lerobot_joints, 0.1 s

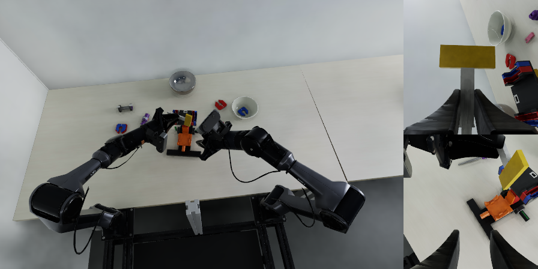R joints 45 61 -52 15 40 -13, 205 -58 287, 41 59 -69, 76 -64 -9, 28. L joints -25 80 -39 61 -36 42, 313 37 270, 55 -79 -26, -16 21 -96, 13. Camera -156 -33 998, 47 -3 -88, -9 -100 -1
{"right_j1.pos": 45.1, "right_j2.pos": 60.7, "right_j3.pos": -52.2, "right_j4.pos": 15.4, "right_j5.pos": 40.4, "right_j6.pos": -12.9, "right_grip.pos": 28, "left_j1.pos": -25.0, "left_j2.pos": 79.5, "left_j3.pos": -38.7, "left_j4.pos": 61.3, "left_j5.pos": -36.0, "left_j6.pos": 41.8, "left_grip.pos": 13}

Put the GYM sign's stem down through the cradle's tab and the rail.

{"right_j1.pos": 45.1, "right_j2.pos": 60.7, "right_j3.pos": -52.2, "right_j4.pos": 15.4, "right_j5.pos": 40.4, "right_j6.pos": -12.9, "right_grip.pos": 28, "left_j1.pos": -25.0, "left_j2.pos": 78.8, "left_j3.pos": -34.7, "left_j4.pos": 63.1, "left_j5.pos": -43.5, "left_j6.pos": 50.8, "left_grip.pos": 0}
